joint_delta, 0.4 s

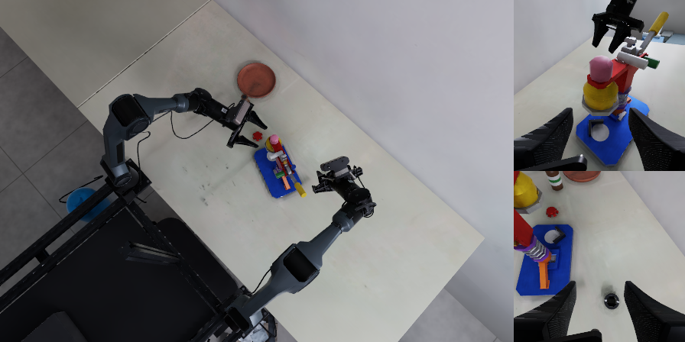R joints 0 128 -106 44 65 -85, 500 -169 143, 23 62 -75, 93 -36 0, 57. L joints -6 115 -63 86 -55 -49, 415 71 157, 35 -86 -37, -93 -37 0, 66. Camera 105 -255 1337, 18 20 -96, 73 -68 0

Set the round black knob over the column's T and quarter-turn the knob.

R452560532555473377501
